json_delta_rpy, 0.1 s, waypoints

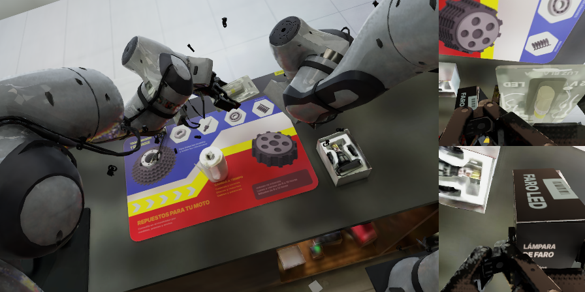R 505 -288 146, 10 -36 -93, 94 33 -3, 57. L 590 -46 187, 10 -56 -82, 99 17 0, 82. Camera 0 0 876, 54 4 -84, -23 -95 -19

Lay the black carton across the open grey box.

{"right": {"position": {"x": -10.5, "y": -1.1, "z": 1.8}, "rotation": {"roll": 0.0, "pitch": -0.5, "yaw": 0.3}}, "left": {"position": {"x": -0.1, "y": 0.4, "z": -0.7}, "rotation": {"roll": 0.1, "pitch": 0.0, "yaw": 0.1}, "grip": 0.93}}
